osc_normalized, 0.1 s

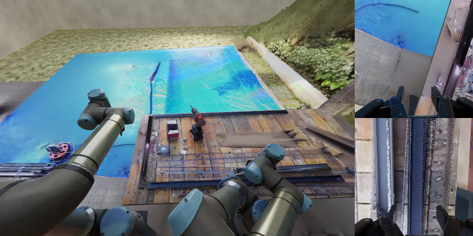R 209 -371 72, 0 0 -100, -100 0 0, 65. L 450 424 220, 0 1 -100, 30 -95 -1, 48. Camera -97 56 928, 69 -2 -72, -3 -100 -1

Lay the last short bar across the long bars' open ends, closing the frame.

[0.026, -0.059, 0.024, 0.000, 0.000, 0.000, -0.48, 0.000, 0.000, 0.000, 0.000, 0.000, 0.000, -0.09]
